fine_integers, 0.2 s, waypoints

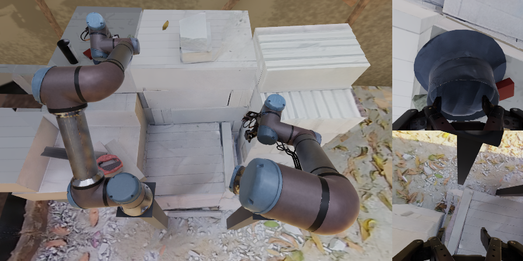R 301 -267 578, 0 0 -100, -27 96 0, 66. L 831 557 697, 52 20 -83, -35 94 0, 75. Camera -199 48 1537, 49 -1 -87, 2 -100 2
30138,-26731,57768,-4274,31115,-19,6611,83102,55718,69690,-4549,25186,1414,7547

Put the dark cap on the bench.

30091,-26760,57794,-4236,31121,-17,6640,82990,55767,69467,-4534,25257,1411,1283
